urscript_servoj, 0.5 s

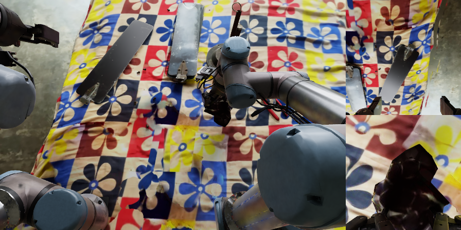R joints 93 -86 127 -130 -90 -19, 416 -151 68, 0 0 -100, -38 92 0, 58. L joints 71 -127 112 -102 -82 -15, 371 359 426, 50 -2 -87, 3 100 -1, 88. Camera -49 33 873, 45 -2 -89, 1 -100 2
servoj([1.6228, -1.5022, 2.2156, -2.2707, -1.5690, -0.3285]) # right
rq_move(86) # right
servoj([1.2367, -2.2194, 1.9476, -1.7874, -1.4275, -0.2570]) # left
rq_move(0) # left

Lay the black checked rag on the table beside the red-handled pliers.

servoj([1.5174, -1.5908, 2.2693, -2.2392, -1.5682, -0.2427]) # right
rq_move(202) # right
